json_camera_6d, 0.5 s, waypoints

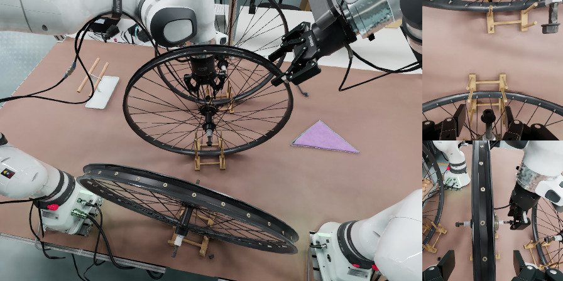R 157 -179 500, -65 31 69, 3 -91 42, 78. L -16 -162 726, 8 60 80, 100 -6 -5, 54. Camera 839, 0 -49 -87
{"right": {"position": [0.157, -0.179, 0.500], "rotation": [-0.757, -0.294, -0.584, 0.025, -0.905, 0.424], "gripper": 0.078}, "left": {"position": [-0.016, -0.162, 0.726], "rotation": [-0.022, -0.801, 0.598, 0.997, -0.063, -0.049], "gripper": 0.054}}

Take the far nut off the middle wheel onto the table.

{"right": {"position": [0.159, -0.177, 0.499], "rotation": [-0.757, -0.289, -0.586, 0.017, -0.905, 0.424], "gripper": 0.017}, "left": {"position": [-0.011, -0.165, 0.722], "rotation": [-0.023, -0.799, 0.601, 0.997, -0.066, -0.051], "gripper": 0.050}}
